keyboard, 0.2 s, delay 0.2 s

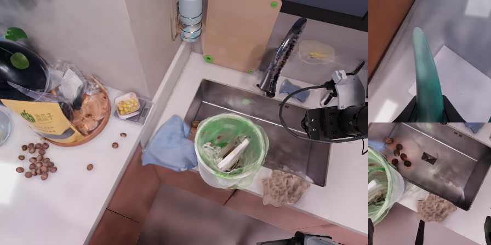R 325 527 265, -4 89 45, 99 -2 12, 98. L -777 762 -133, -48 87 -5, -13 -1 99, 19. Camera 842, -2 89 45, 100 2 0

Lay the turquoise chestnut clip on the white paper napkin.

L> x12
